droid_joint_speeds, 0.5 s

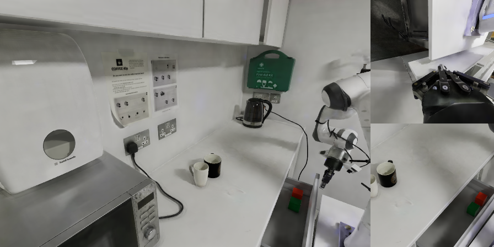R joints -19 29 -51 -137 43 112 -104, 167 -303 -97, 14 57 -81, -2 82 57, 0. Camera 238 785 585, 60 -72 -35, -77 -63 -1

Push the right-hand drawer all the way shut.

[-0.10, -0.03, 0.18, 0.00, 0.38, -0.01, -0.08, 1.00]
